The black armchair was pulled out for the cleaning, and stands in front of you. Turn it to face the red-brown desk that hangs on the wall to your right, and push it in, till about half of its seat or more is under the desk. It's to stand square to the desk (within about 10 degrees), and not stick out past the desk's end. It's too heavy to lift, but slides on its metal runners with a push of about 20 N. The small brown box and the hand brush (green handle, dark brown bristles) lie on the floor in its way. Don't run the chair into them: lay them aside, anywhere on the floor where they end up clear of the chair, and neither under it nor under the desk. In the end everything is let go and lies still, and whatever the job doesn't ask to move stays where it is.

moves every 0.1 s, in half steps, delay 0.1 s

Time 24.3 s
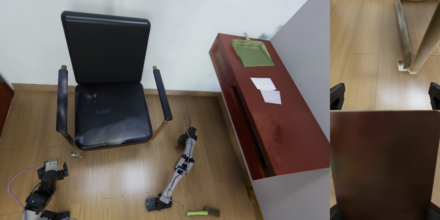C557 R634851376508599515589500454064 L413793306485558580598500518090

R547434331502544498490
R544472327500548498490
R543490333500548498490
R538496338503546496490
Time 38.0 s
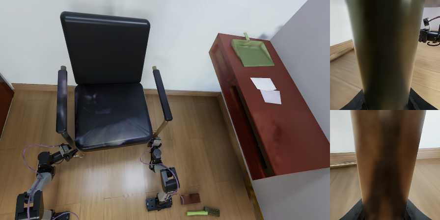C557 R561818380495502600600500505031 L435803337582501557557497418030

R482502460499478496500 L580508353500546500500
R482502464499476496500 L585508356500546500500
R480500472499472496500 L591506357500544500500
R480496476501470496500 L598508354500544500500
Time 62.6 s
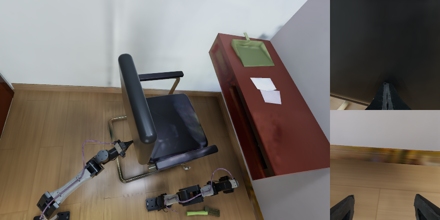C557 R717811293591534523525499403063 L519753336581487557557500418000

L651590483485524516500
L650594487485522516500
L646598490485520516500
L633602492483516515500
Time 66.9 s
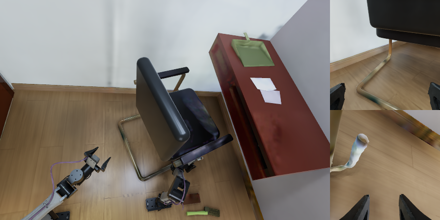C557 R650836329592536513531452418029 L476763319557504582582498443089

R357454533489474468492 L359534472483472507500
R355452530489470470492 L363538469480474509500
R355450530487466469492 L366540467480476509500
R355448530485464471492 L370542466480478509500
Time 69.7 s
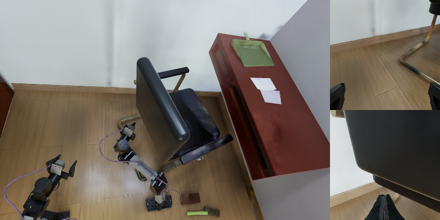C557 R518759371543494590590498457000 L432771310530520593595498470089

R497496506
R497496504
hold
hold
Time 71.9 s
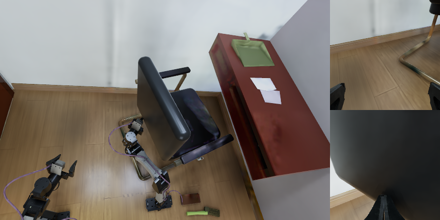C557 R531759382544496590589494456000 L432771310530519593595498470089

R788466510508584514500
R797468506508588514500
R800468502508590514500
R795468495508590514500
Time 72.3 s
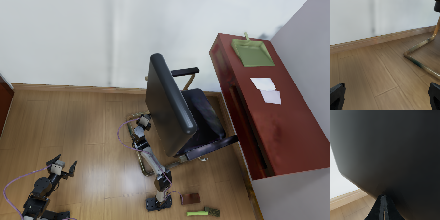C557 R544759392547496588588493453000 L432771310530519593595498470089

R790470490510588514500
R777470482512586514500
R764470476512582512500
R754470472512580510500
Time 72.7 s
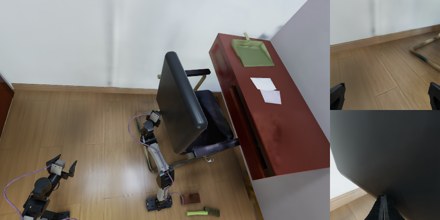C557 R562759399555498584583492445000 L432771310530519593595498470089

R747472469512578510500
R679470473513558508500
R615470477513538508500
R535468484513512506500
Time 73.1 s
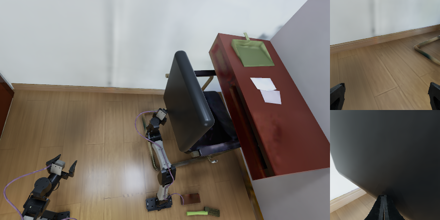C557 R572760404559498581580492441000 L432771310530519593595498470089

R466468494511488504500
R473468493511488504500
R477468494511490504500
R487470492511496504500
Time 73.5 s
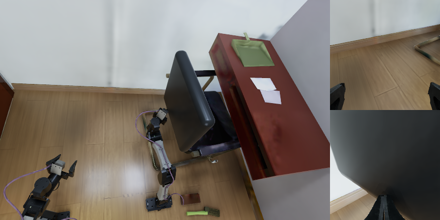C557 R572759404558498582581493442000 L432771310530519593595498470089

R490472488511498504500
R492474488510498504500
R492476488510498504500
R494478489508498503500
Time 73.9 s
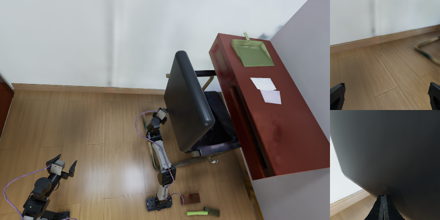C557 R571758404557497582582494443000 L432771310530519593595498470089

R498482489506500503500
R501484492
R503486492
R505486493
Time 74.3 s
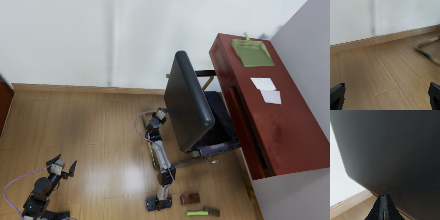C557 R570757404556496583583496444000 L432771310530519593595498470089

R505488493
R505488493
R505490495
R502496498
hold
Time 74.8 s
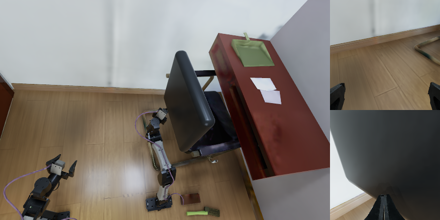C557 R570755403556495583583498444000 L432771310530519593595498470089

R500506502
R500508502
R500508502
R500508502
R500508502
R500506502
R500506502
R500506502
R500504502
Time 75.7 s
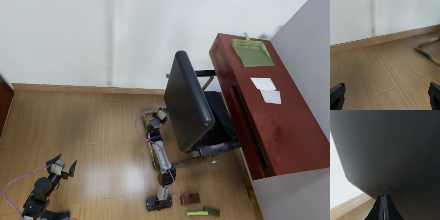C557 R570755403556495583583498444000 L432771310530519593595498470089

R500504502
R555500487502524502500
R610496472501550504500
R646492454503566507500
R674488440505576509500
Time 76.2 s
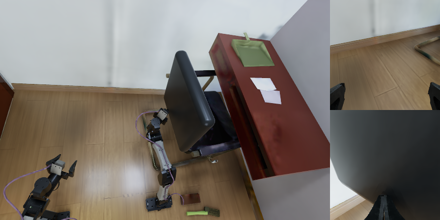C557 R573755402560496580580497440000 L432771310530519593595498470089

R699488436507582509500
R724490434507586509500
R748490437507586507500
R774492439507588507500
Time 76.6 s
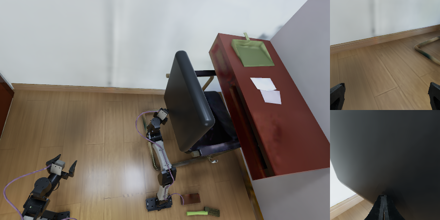C557 R573755402560496580580497440000 L432771310530519593595498470089

R794494440507590507500
R809496437507592507500
R824498431507594507500
R833500425507598507500
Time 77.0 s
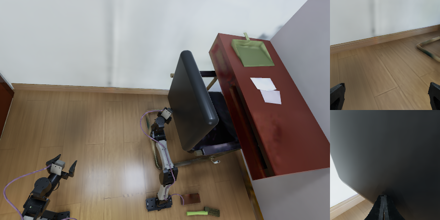C557 R582755405560496580580496440000 L432771310530519593595498470089

R824500419507598507500
R813502415505596507500
R801504411505594505500
R791504409505590505500
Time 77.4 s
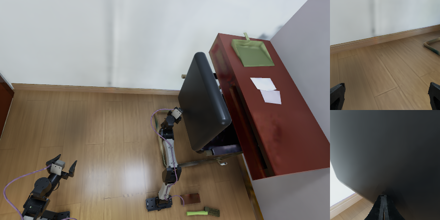C557 R601755407566497575575496433000 L432771310530519593595498470089

R773506408505584505500
R757506408505580505500
R685506436506558503500
R619504465506536503500
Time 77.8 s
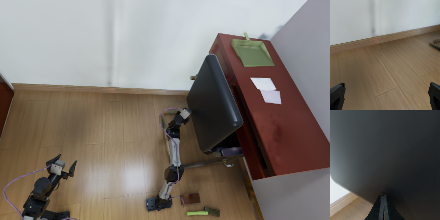C557 R617755407572497569569496428000 L432771310530519593595498470089

R536502500506508501500
R466502533504482499500
R472502532504482499500
R479502527504486499500
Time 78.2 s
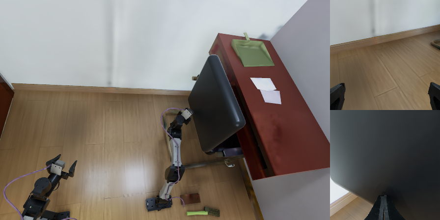C557 R619755407572497569569496428000 L432771310530519593595498470089

R488504522504490501500
R493506519504494501500
R493506517
R495508517
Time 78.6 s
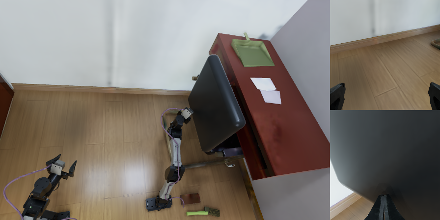C557 R618754408570496571571497430000 L432771310530519593595498470089

R495510517
R496512513
R499510508
R500504502
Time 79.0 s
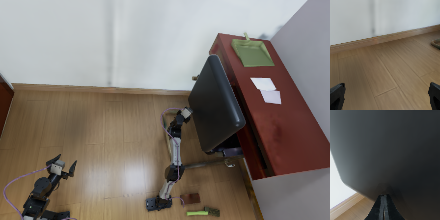C557 R617755410569496572572498431000 L432771310530519593595498470089

hold
hold
hold
hold
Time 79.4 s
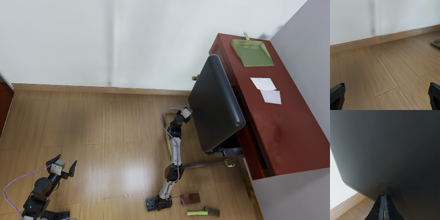C557 R617755410569495573573498431000 L432771310530519593595498470089

R474502485498498500540
R446502473498496500540
R424502457498496500540
R446480450502500500540
R459454432510498500540
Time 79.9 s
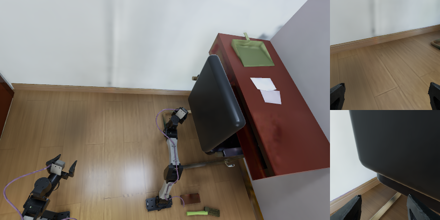C557 R607762411564499577576494436057 L432771310530519593595498470089

R465446421512494500524
R464456415510490500508
R467456432510490500500
R465462441508488499500
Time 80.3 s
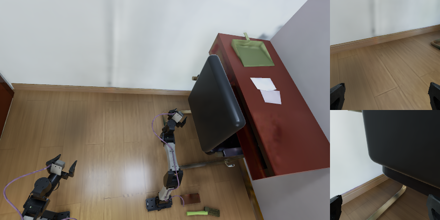C557 R599760402561498580579496439089 L432771310530519593595498470089

R474474451506486501500
R477484454502486500500
R481480458504486501500
R482478462504488501500
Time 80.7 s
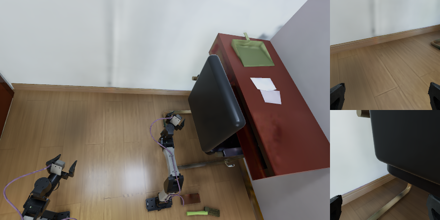C557 R595758396555497583583497445089 L432771310530519593595498470089

R485478467504490501500
R487482469504492501500
R489484470504492501500
R489484468504492501500
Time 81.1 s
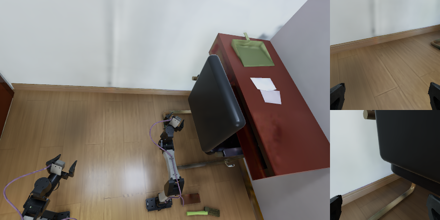C557 R592757393551497586586497449089 L432771310530519593595498470089

R489480470504492501500
R494478473504494501500
R498480477
R501484480
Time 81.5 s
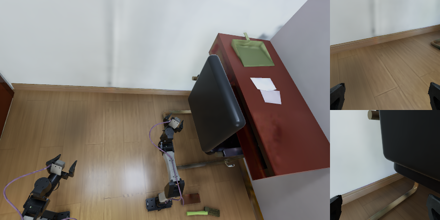C557 R590757391548497588588497452089 L432771310530519593595498470089

R501488482
R501488482
R503488482
R503488484
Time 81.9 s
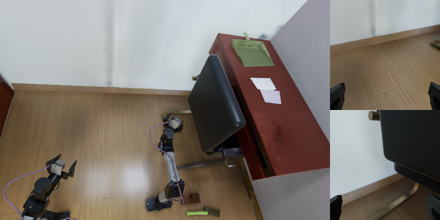C557 R590757391548496588588497452089 L432771310530519593595498470089

R502490490
hold
R500506502
R499508504
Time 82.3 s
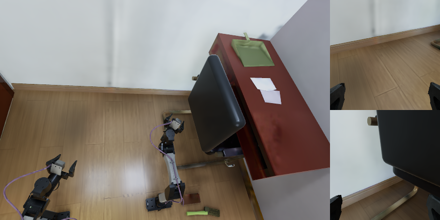C557 R590754389548495588588499452089 L432771310530519593595498470089

R499508504
R499506504
R499506504
R500504502
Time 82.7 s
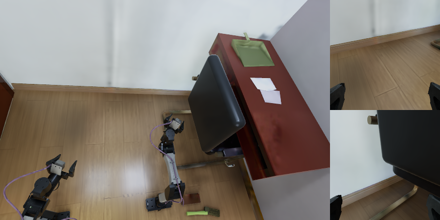C557 R590754389547495588588498452089 L432771310530519593595498470089

R500504502
R500504502
R500504502
R500504502
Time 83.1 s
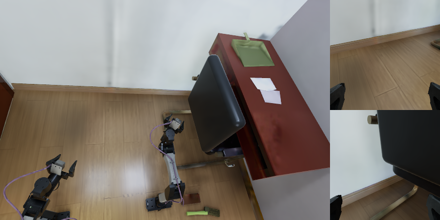C557 R590755389547496588588498452089 L432771310530519593595498470089

R500504502
R500504502
R500504502
R500504502
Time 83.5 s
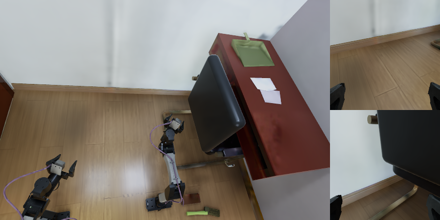C557 R590755389547496588588498452089 L432771310530519593595498470089

hold
hold
hold
hold
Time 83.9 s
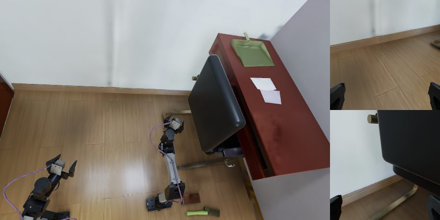C557 R590755389547496588588498452089 L432771310530519593595498470089

done
